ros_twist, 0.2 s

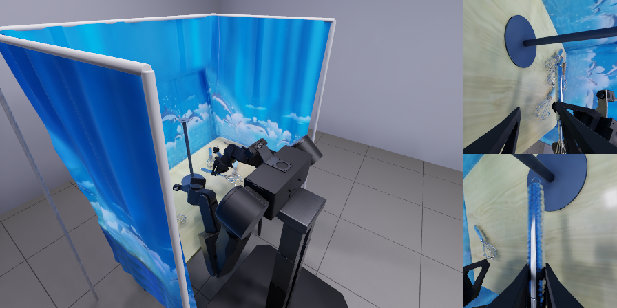R 511 -83 115, 38 50 -77, -6 -82 -57, 17. L 500 37 129, 60 -66 -45, 20 -42 89, 45. Base. Camera -151 564 871, 53 -63 -56, -76 -65 0

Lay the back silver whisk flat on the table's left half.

right_twist: {linear: {x: -0.065, y: 0.111, z: -0.006}, angular: {x: 0.14, y: -0.04, z: 0.30}}
right_gripper: {position: 0.000}
left_twist: {linear: {x: -0.002, y: -0.001, z: -0.004}, angular: {x: 0.00, y: 0.00, z: 0.00}}
left_gripper: {position: 0.046}
cmd_vel: {linear: {x: 0.000, y: 0.000}, angular: {z: 0.00}}
